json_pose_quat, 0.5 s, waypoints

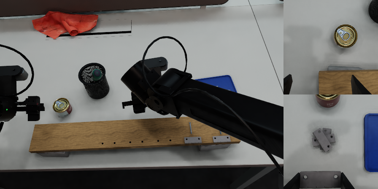R 347 6 96, 50 8 -86, 17 -99 0, 46. L 292 352 143, 48 0 -88, 1 -100 1, 66. Camera -3 -10 691, 53 7 -85, 3 -100 -7
{"right": {"position": [0.347, 0.006, 0.096], "rotation": [0.021, -0.962, -0.082, -0.260], "gripper": 0.046}, "left": {"position": [0.292, 0.352, 0.143], "rotation": [0.001, 0.969, 0.007, 0.247], "gripper": 0.066}}

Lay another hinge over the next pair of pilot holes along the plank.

{"right": {"position": [0.276, -0.011, 0.093], "rotation": [0.010, -0.965, -0.052, -0.255], "gripper": 0.041}}
